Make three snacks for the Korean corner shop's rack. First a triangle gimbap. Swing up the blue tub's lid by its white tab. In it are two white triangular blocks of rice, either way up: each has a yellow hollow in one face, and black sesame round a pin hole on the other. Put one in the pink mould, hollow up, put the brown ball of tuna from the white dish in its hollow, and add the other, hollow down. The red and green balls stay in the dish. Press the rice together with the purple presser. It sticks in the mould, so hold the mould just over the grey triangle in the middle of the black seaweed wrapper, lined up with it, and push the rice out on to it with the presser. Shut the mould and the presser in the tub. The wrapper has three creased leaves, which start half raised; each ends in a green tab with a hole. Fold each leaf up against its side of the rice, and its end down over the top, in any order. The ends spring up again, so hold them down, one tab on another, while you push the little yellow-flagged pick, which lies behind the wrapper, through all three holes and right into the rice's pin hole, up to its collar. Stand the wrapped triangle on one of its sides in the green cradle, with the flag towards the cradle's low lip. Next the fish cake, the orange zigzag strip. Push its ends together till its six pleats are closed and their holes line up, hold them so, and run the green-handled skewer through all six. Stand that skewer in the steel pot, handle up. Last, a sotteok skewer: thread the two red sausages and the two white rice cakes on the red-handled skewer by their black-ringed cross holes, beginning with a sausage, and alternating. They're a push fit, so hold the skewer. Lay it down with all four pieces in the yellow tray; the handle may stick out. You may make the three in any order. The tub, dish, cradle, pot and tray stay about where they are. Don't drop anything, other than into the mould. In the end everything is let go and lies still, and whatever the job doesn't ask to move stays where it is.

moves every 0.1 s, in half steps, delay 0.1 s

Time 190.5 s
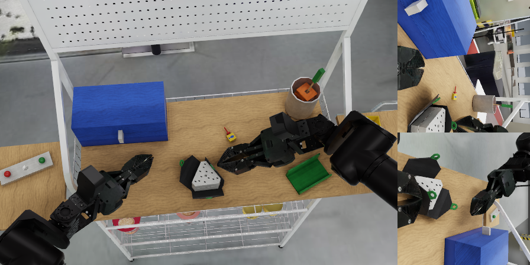C565 R513739339414549488486500599000e612681277 L474738344564535568571507430000e402689223

L518506498495534507500e518508536
L518506498495534507500e522510539
L520502498493534505500
L518502500493534505500
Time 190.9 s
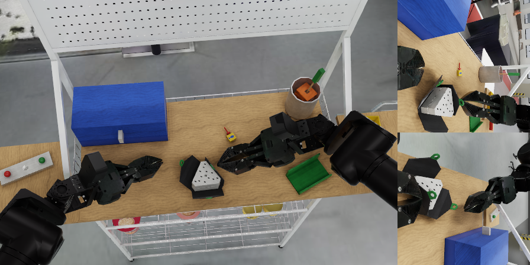C565 R513739339414549488486500599000e612681277 L480739342578541547549506413000e406690231

L520506498495534507500
L522508499495532507500
L524508499493534505500
L524516503496522503500
